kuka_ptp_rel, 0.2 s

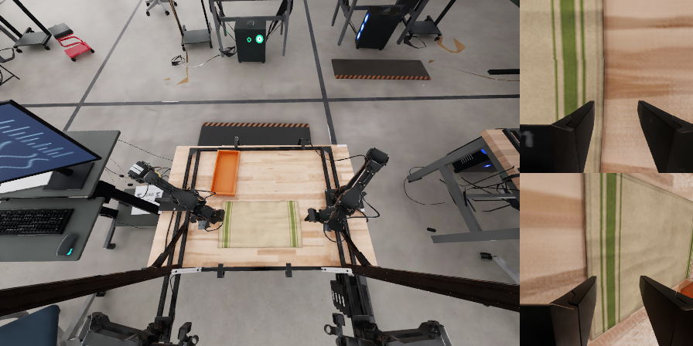R joints 54 54 25 -27 27 -48, -135 -259 92, -12 66 -74, 0 75 66, 35. L joints -29 72 39 -42 7 60, -134 265 68, -23 -15 -96, 0 99 -16, 35. Camera -288 -9 1029, 42 1 -91, -1 -100 -2

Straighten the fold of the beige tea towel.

R: PTP_REL {A1 -0.19, A2 0.39, A3 -0.06, A4 0.58, A5 -0.09, A6 -0.17}
R: GRIP(36.3)
L: PTP_REL {A1 -0.21, A2 0.26, A3 -0.16, A4 0.51, A5 -0.07, A6 -0.22}
L: GRIP(36.2)
